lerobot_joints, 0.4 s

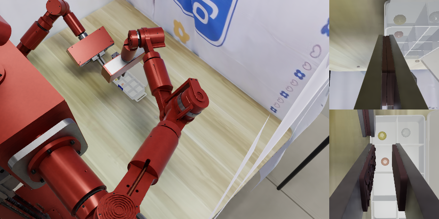R joints -22 111 20 -48 65 76 -28, 368 109 65, 1 37 -93, 100 0 0, 14. L joints -98 -93 100 -114 -52 102 -120, 353 149 37, 1 -80 -60, 100 0 2, 0. Camera -7 -528 1024, 35 37 -86, 73 -69 0
{"right_j1.pos": -22.5, "right_j2.pos": 111.0, "right_j3.pos": 20.5, "right_j4.pos": -47.6, "right_j5.pos": 64.9, "right_j6.pos": 75.9, "right_j7.pos": -27.6, "right_grip.pos": 15, "left_j1.pos": -98.0, "left_j2.pos": -93.0, "left_j3.pos": 100.0, "left_j4.pos": -113.8, "left_j5.pos": -51.5, "left_j6.pos": 101.6, "left_j7.pos": -120.1, "left_grip.pos": 0}

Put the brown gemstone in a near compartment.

{"right_j1.pos": -20.7, "right_j2.pos": 110.7, "right_j3.pos": 21.4, "right_j4.pos": -49.2, "right_j5.pos": 65.8, "right_j6.pos": 77.6, "right_j7.pos": -26.2, "right_grip.pos": 15, "left_j1.pos": -98.1, "left_j2.pos": -92.8, "left_j3.pos": 100.4, "left_j4.pos": -113.7, "left_j5.pos": -50.9, "left_j6.pos": 102.1, "left_j7.pos": -120.7, "left_grip.pos": 0}
